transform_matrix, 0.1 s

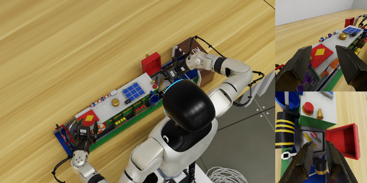R 290 -186 104, 44 53 -72, 87 -4 50, 22. L 289 176 152, 70 -69 -19, -71 -71 -1, 45. Camera -308 417 1554, 37 -29 -88, -62 -79 0
right matrix: -0.237 0.867 0.438 0.290 0.845 -0.038 0.533 -0.186 0.479 0.496 -0.724 0.104; gripper: 0.022
left matrix: 0.131 -0.706 0.696 0.289 -0.140 -0.708 -0.692 0.176 0.981 -0.007 -0.192 0.152; gripper: 0.045

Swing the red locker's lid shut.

right matrix: -0.043 0.870 0.491 0.294 0.847 -0.229 0.479 -0.185 0.530 0.437 -0.727 0.121; gripper: 0.021
left matrix: 0.132 -0.706 0.696 0.289 -0.141 -0.709 -0.691 0.176 0.981 -0.007 -0.193 0.152
